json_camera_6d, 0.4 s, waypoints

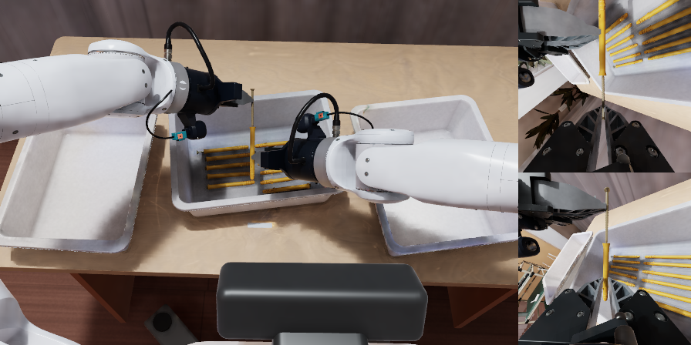R -2 -26 836, -70 -6 71, 71 -4 70, 6. L -19 -133 832, 72 -1 70, -70 -5 72, 3. Camera 835, 0 -51 -86
{"right": {"position": [-0.002, -0.026, 0.836], "rotation": [0.012, -0.997, -0.072, 0.712, -0.042, 0.700], "gripper": 0.006}, "left": {"position": [-0.019, -0.133, 0.832], "rotation": [-0.025, 0.999, 0.046, -0.697, -0.050, 0.715], "gripper": 0.003}}

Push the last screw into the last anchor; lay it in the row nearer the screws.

{"right": {"position": [-0.002, -0.027, 0.836], "rotation": [0.011, -0.997, -0.073, 0.713, -0.043, 0.700], "gripper": 0.000}, "left": {"position": [-0.021, -0.127, 0.833], "rotation": [-0.023, 0.999, 0.044, -0.698, -0.048, 0.714], "gripper": 0.000}}
